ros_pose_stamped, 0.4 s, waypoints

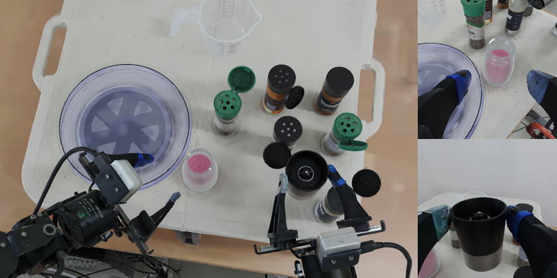R 255 -139 182, 93 33 15, 33 -94 -2, 54. L 239 52 104, 64 -65 -41, -71 -71 0, 59. Camera 58 -42 911, 29 5 -96, 16 -99 0
right_pose: {position: {x: 0.2550, y: -0.1386, z: 0.1823}, orientation: {x: -0.644, y: -0.101, z: -0.746, w: 0.135}}
right_gripper: {position: 0.0537}
left_pose: {position: {x: 0.2394, y: 0.0520, z: 0.1044}, orientation: {x: 0.775, y: -0.321, z: 0.502, w: 0.209}}
left_gripper: {position: 0.0595}

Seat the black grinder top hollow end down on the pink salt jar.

right_pose: {position: {x: 0.2572, y: -0.1400, z: 0.1818}, orientation: {x: -0.636, y: -0.108, z: -0.752, w: 0.136}}
right_gripper: {position: 0.0128}
left_pose: {position: {x: 0.2452, y: 0.0443, z: 0.0995}, orientation: {x: 0.775, y: -0.326, z: 0.499, w: 0.209}}
left_gripper: {position: 0.0602}
